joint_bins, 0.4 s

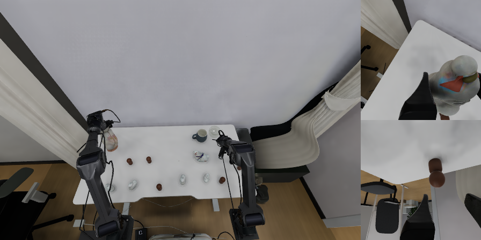R joints 2 139 -83 -40 68 -33, 344 -415 103, -31 -62 -72, 89 -46 1, 59. L joints 18 132 -119 12 55 -19, 538 494 261, 38 27 -88, 52 -86 -4, 66. Camera -54 11 1057, 63 -3 -78, -5 -100 1

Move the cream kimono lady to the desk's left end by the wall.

128 128 128 128 128 128 153 138 152 92 142 135 104 62
